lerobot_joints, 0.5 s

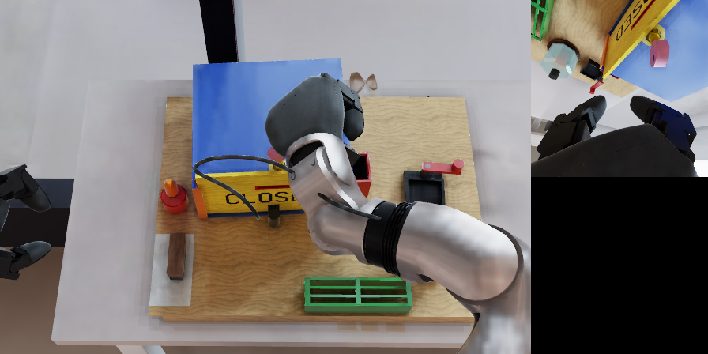R joints -96 -30 102 9 -19 48 22, 404 -47 193, 31 -44 -84, 78 63 -5, 28, tips -12 58 127, -12 95 124, -47 34 57. L joints 20 86 10 -13 -18 9 6, 286 269 190, 28 -61 -74, 95 4 32, 32, tips 26 56 121, 29 96 126, 51 33 44. Camera 3 2 892, 45 3 -89, 4 -100 -1
{"right_j1.pos": -95.8, "right_j2.pos": -29.5, "right_j3.pos": 101.6, "right_j4.pos": 9.0, "right_j5.pos": -18.8, "right_j6.pos": 47.6, "right_j7.pos": 22.1, "right_grip.pos": 30, "right_thumb_x.pos": -11.7, "right_thumb_y.pos": 58.0, "right_thumb_z.pos": 127.0, "right_index_x.pos": -12.3, "right_index_y.pos": 94.7, "right_index_z.pos": 124.4, "right_middle_x.pos": -47.3, "right_middle_y.pos": 34.2, "right_middle_z.pos": 56.8, "left_j1.pos": 19.6, "left_j2.pos": 86.1, "left_j3.pos": 10.3, "left_j4.pos": -13.4, "left_j5.pos": -18.4, "left_j6.pos": 9.1, "left_j7.pos": 5.6, "left_grip.pos": 34, "left_thumb_x.pos": 26.0, "left_thumb_y.pos": 56.2, "left_thumb_z.pos": 120.7, "left_index_x.pos": 29.0, "left_index_y.pos": 95.9, "left_index_z.pos": 125.6, "left_middle_x.pos": 51.1, "left_middle_y.pos": 33.1, "left_middle_z.pos": 44.4}

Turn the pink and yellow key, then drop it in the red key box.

{"right_j1.pos": -97.6, "right_j2.pos": -16.4, "right_j3.pos": 101.1, "right_j4.pos": 19.7, "right_j5.pos": -17.6, "right_j6.pos": 48.6, "right_j7.pos": 25.7, "right_grip.pos": 36, "right_thumb_x.pos": -11.6, "right_thumb_y.pos": 58.7, "right_thumb_z.pos": 126.8, "right_index_x.pos": -12.2, "right_index_y.pos": 94.5, "right_index_z.pos": 124.4, "right_middle_x.pos": -47.3, "right_middle_y.pos": 34.2, "right_middle_z.pos": 56.8, "left_j1.pos": 19.7, "left_j2.pos": 86.1, "left_j3.pos": 10.3, "left_j4.pos": -13.3, "left_j5.pos": -18.5, "left_j6.pos": 9.1, "left_j7.pos": 5.6, "left_grip.pos": 40, "left_thumb_x.pos": 25.8, "left_thumb_y.pos": 57.1, "left_thumb_z.pos": 120.6, "left_index_x.pos": 28.9, "left_index_y.pos": 95.5, "left_index_z.pos": 125.5, "left_middle_x.pos": 51.0, "left_middle_y.pos": 33.2, "left_middle_z.pos": 44.3}
